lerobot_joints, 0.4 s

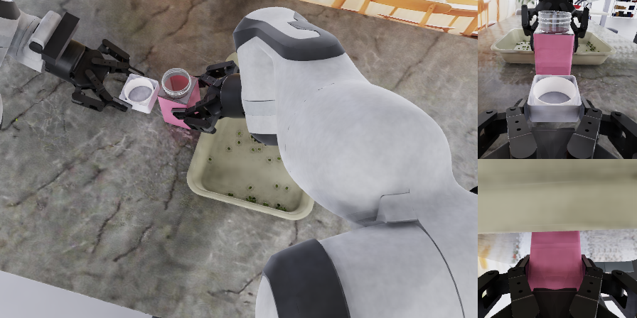R joints 25 42 5 -102 88 135 0, 554 235 73, 0 84 -54, -100 0 1, 56. L joints 33 56 0 -85 -50 88 103, 551 350 37, -2 -93 -37, -100 1 3, 56. Camera 173 3 871, 35 12 -93, 33 -95 0
{"right_j1.pos": 24.9, "right_j2.pos": 42.3, "right_j3.pos": 5.3, "right_j4.pos": -101.7, "right_j5.pos": 88.3, "right_j6.pos": 135.3, "right_j7.pos": 0.5, "right_grip.pos": 65, "left_j1.pos": 32.9, "left_j2.pos": 56.4, "left_j3.pos": 0.4, "left_j4.pos": -85.3, "left_j5.pos": -50.4, "left_j6.pos": 87.6, "left_j7.pos": 102.8, "left_grip.pos": 66}

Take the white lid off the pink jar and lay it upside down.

{"right_j1.pos": 24.9, "right_j2.pos": 42.7, "right_j3.pos": 5.4, "right_j4.pos": -101.6, "right_j5.pos": 88.8, "right_j6.pos": 135.4, "right_j7.pos": -0.2, "right_grip.pos": 19, "left_j1.pos": 32.9, "left_j2.pos": 57.5, "left_j3.pos": 0.2, "left_j4.pos": -85.0, "left_j5.pos": -50.8, "left_j6.pos": 89.2, "left_j7.pos": 104.1, "left_grip.pos": 19}
